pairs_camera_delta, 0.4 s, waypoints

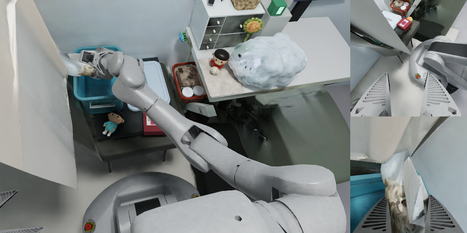R -316 -214 982, -52 -21 83, 26 -96 -8, 97. L -347 222 568, 15 7 99, 68 72 -16, 97. Camera 982, 14 -45 -88

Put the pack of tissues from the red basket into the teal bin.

R: position x=-8 y=+7 z=+17 rotation rx=+0.5 ry=-0.1 rz=-2.8 grip=-10 | L: position x=+1 y=+5 z=+3 rotation rx=-0.4 ry=+0.5 rz=-1.1 grip=-7
